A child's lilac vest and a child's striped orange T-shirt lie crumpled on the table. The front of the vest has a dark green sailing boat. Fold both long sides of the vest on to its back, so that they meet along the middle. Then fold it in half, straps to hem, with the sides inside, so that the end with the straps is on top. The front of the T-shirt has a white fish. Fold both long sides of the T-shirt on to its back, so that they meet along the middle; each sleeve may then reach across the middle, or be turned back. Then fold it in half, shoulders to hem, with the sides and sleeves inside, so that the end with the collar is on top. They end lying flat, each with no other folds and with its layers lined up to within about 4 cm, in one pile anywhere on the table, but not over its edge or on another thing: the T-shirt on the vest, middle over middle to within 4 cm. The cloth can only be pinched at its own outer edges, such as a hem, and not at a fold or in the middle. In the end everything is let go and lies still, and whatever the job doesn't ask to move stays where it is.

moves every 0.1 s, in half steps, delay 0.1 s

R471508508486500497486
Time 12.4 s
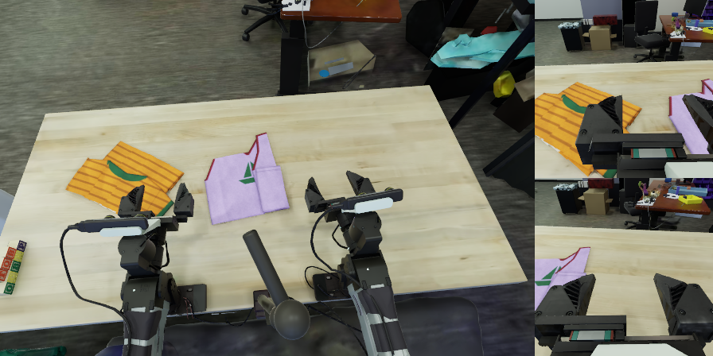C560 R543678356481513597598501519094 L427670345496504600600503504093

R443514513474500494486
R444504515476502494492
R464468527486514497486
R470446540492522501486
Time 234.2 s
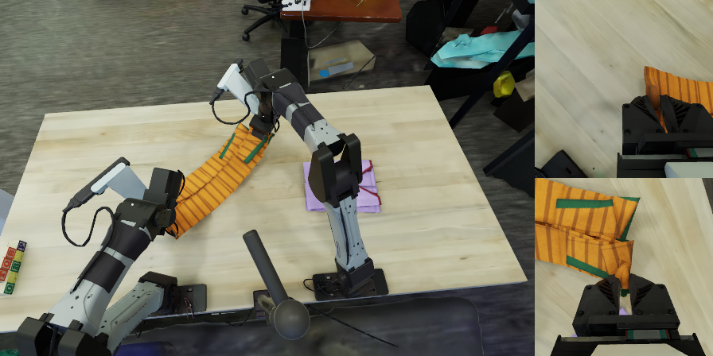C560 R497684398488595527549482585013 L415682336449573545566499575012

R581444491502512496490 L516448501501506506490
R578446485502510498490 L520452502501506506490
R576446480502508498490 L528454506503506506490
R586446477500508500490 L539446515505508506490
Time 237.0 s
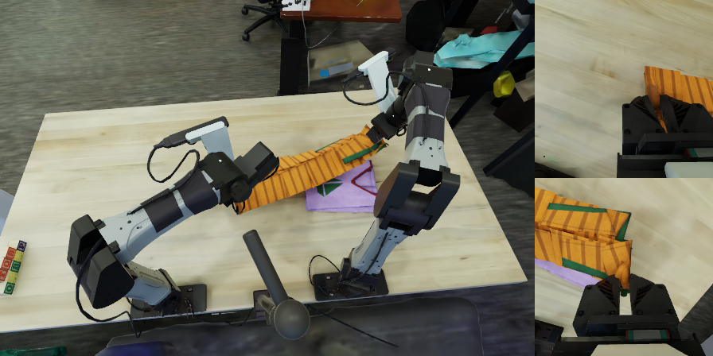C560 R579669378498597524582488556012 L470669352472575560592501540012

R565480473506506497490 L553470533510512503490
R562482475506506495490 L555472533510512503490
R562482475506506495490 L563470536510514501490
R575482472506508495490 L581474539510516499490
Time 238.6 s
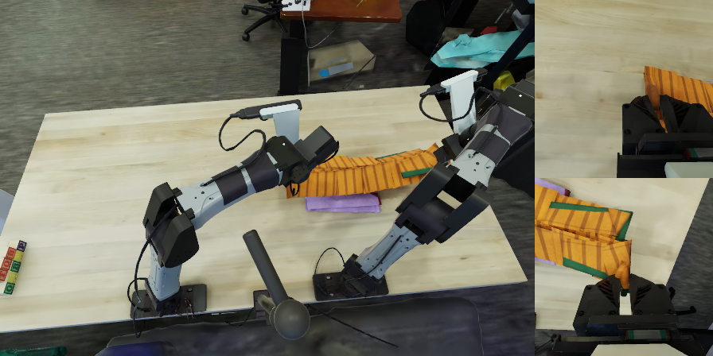C560 R622669360509596525593483532012 L512670367494574567599496513012

R581494491507510491490 L574486528508516497490
R573504492505508494490 L570498526508516499490
R567514494504506498490 L572506526508514499490
R567520494504506502490 L574510530508514499490
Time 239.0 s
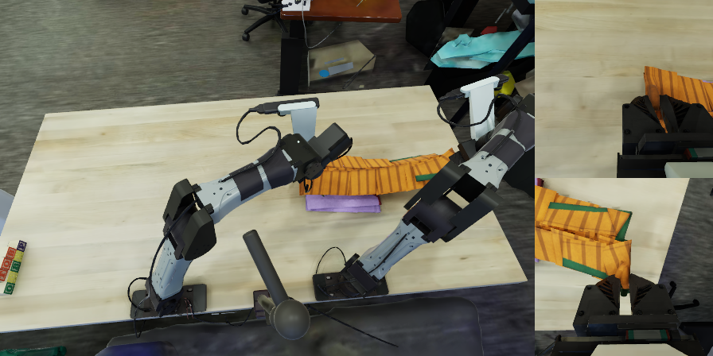C560 R632672356511596525595482525012 L523673370500574567600495505012

R551542492501504510490 L564530526508510501490
R532556499498500518490 L551546518508506505490
R514548505500496518490 L537536515508504505490
R503556508500496520490 L529542517510502505490
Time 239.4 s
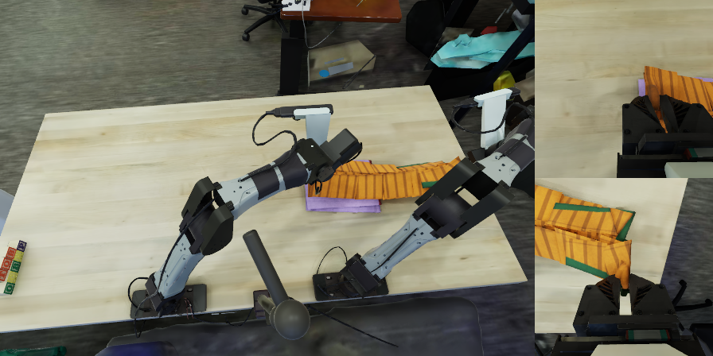C560 R639680354505597522597490521012 L531682372501575566600498501012

R494560505500496524490 L523546518512502505490
R492550505500496520490 L517536517512500505490
R490556503501498514490 L515546515512500505490
R492550503501498508490 L513544515512498503490
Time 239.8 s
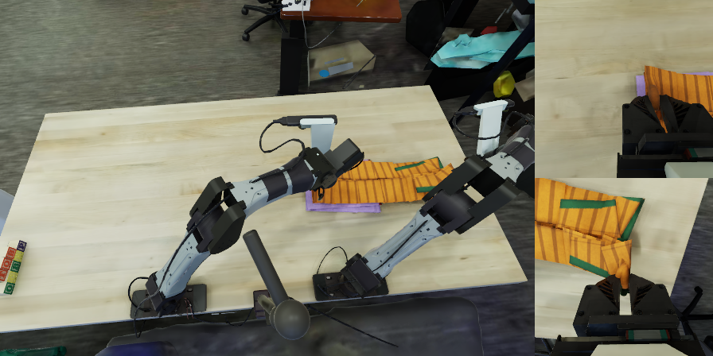C560 R639690355495598521598500522012 L533691372501575566600500499012

R492546503 L511538515512498503490
R499524506 L511520517512498501490
R503518508506498499490 L511514517512498499490
R503516510506498497490 L509512515512498499490
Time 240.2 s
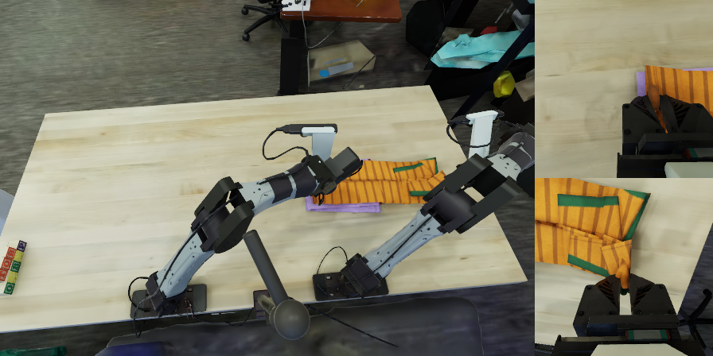C560 R637698354492598519598504522012 L534698372500575566600501499012

R499516508 L509514515512498501490
R499510506 L507514515510498501490
R501504508506498499490 L507514513510498501490
R501502508506498499490 L505514510510498503490
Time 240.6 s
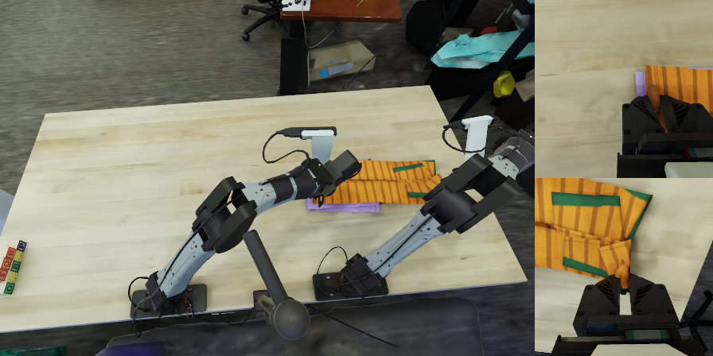C560 R637703354492598520598504522012 L535701373500575567600500499012

R499502506 L507512513510498503490
R495504506 L507512513510498503490
R496498504 L505506510510498501490
R498494504 L503500510510498501490
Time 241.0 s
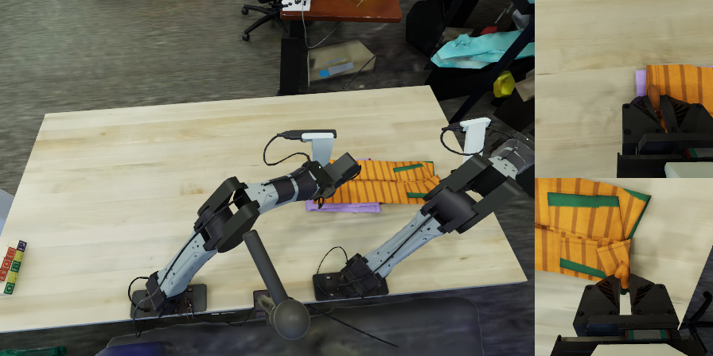C560 R637705354492598520598503522012 L535704373500574567600500499012

R497488506 L503498508508498501490
R497488506 L501496506506500503490
R496488504 L501496506506500503490
R496488504 L501496506506500503490
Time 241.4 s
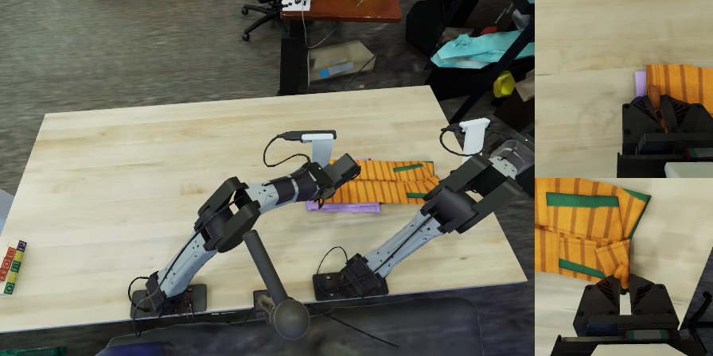C560 R637706355493598521598503522012 L535704373500573568600500499012

R496488504 L501498506
R498488502 L501498506
R498490500
R498490500
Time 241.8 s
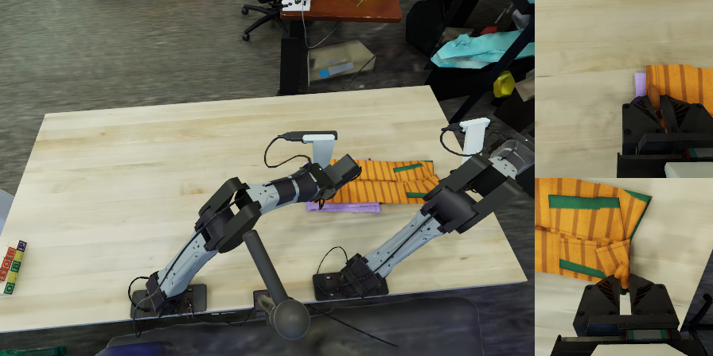C560 R637705355492597522597503522012 L535704374500572569600501499012

R500490498 L502496502
R500494498 L502496500
hold
hold
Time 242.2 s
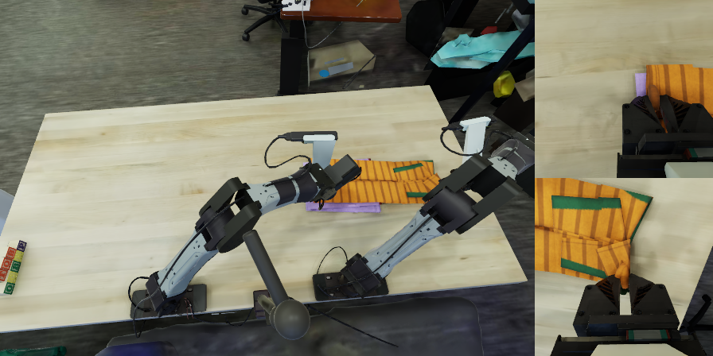C560 R637704355492597522597503523012 L535704374499572570600502499012

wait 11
L502498500500500500517
L500498502500500500517
L500498500500500500515
L500498500
